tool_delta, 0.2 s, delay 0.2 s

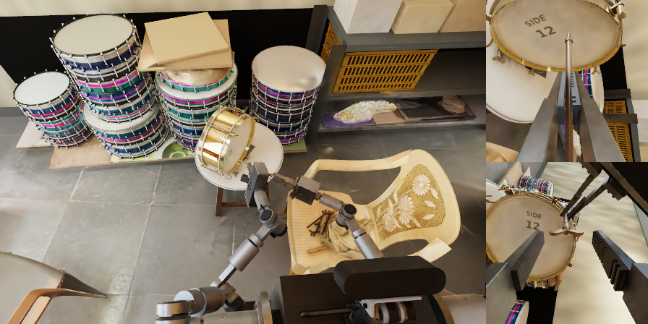R 143 960 612, -87 1 49, -10 -98 -17, 43. L 34 961 668, -17 36 92, 22 -89 39, 5. Camera 1328, 1 81 58, 100 -1 0

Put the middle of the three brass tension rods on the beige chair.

R487563451500500467501 L498502499499500500495
